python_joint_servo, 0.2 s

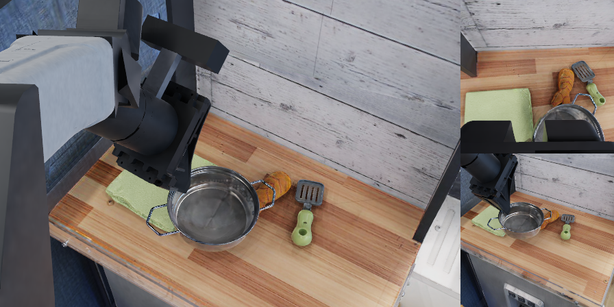R joints 29 88 53 -32 25 28, 289 100 62, 51 -20 -84, -11 -98 16, 5. Camera 0 -141 605, 52 31 -79, 52 -86 0
arm.servo_j([0.505, 1.533, 0.924, -0.563, 0.432, 0.482])
arm.gripper.move(0.005)

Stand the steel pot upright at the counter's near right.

arm.servo_j([0.411, 1.460, 0.854, -0.515, 0.407, 0.422])
arm.gripper.move(0.000)
